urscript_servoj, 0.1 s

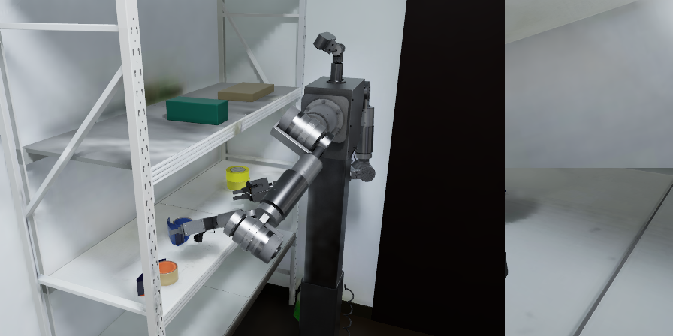R joints 87 -93 -115 -89 -1 9 -4, 424 -22 97, 88 42 -21, 43 -90 1, 56. L joints 59 31 6 -118 44 70 85, 447 421 133, 92 1 -39, 12 95 30, 80. Camera -332 1656 900, 35 -87 -34, -93 -37 0
servoj([1.5103, -1.6298, -2.0020, -1.5508, -0.0144, 0.1641, -0.0748]) # right
rq_move(76) # right
servoj([1.0248, 0.5496, 0.1116, -2.0622, 0.7733, 1.2233, 1.4874]) # left
rq_move(0) # left

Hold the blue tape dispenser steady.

servoj([1.4759, -1.6715, -2.0599, -1.4597, 0.0434, 0.0160, -0.1848]) # right
rq_move(77) # right
servoj([1.0261, 0.5457, 0.1119, -2.0579, 0.7778, 1.2198, 1.4816]) # left
